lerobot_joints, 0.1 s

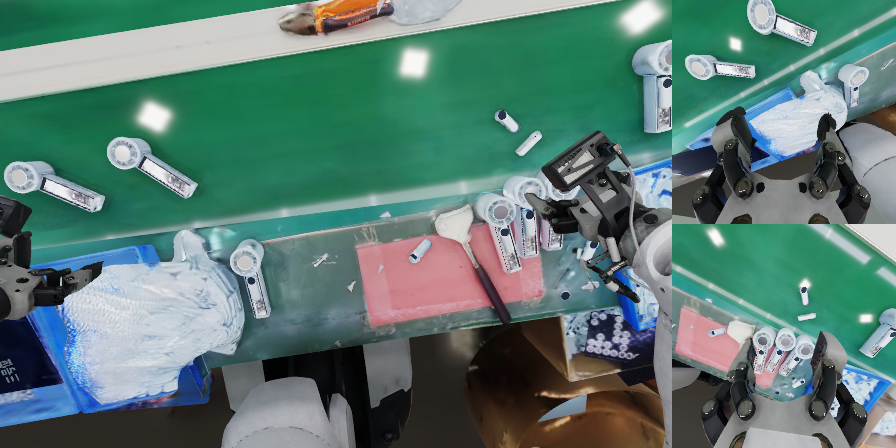R joints -84 -24 97 -97 -22 -26 72, 414 -451 178, 37 22 -90, 51 -86 0, 79. L joints 35 -32 -42 -110 15 20 -87, 395 249 221, 12 -14 -98, -39 -92 9, 88. Camera 506 -143 759, -20 2 -98, -12 -99 0
{"right_j1.pos": -84.2, "right_j2.pos": -23.7, "right_j3.pos": 96.7, "right_j4.pos": -96.6, "right_j5.pos": -22.0, "right_j6.pos": -26.1, "right_j7.pos": 71.8, "right_grip.pos": 66, "left_j1.pos": 34.7, "left_j2.pos": -32.1, "left_j3.pos": -41.6, "left_j4.pos": -110.5, "left_j5.pos": 15.4, "left_j6.pos": 19.5, "left_j7.pos": -87.5, "left_grip.pos": 73}

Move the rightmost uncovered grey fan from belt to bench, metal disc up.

{"right_j1.pos": -58.5, "right_j2.pos": -28.5, "right_j3.pos": 74.7, "right_j4.pos": -85.0, "right_j5.pos": -25.6, "right_j6.pos": -30.1, "right_j7.pos": 81.9, "right_grip.pos": 53, "left_j1.pos": -4.5, "left_j2.pos": -47.9, "left_j3.pos": 1.3, "left_j4.pos": -80.6, "left_j5.pos": -9.3, "left_j6.pos": 28.1, "left_j7.pos": -87.7, "left_grip.pos": 64}
